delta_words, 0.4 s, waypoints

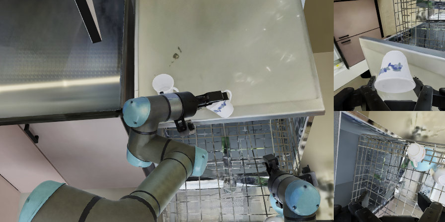R 142 1369 527, -14 85 51, 21 53 -82, 87. L 0 1255 738, 70 58 42, -68 71 15, 70. Camera 713, -10 87 49, 99 12 0

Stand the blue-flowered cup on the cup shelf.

R left 61 up 98 near 29 tipaway 26 ccw 17 tipleft 17 open 1 L left 13 down 15 near 98 tipnear 24 ccw 22 tipright 23 close 40
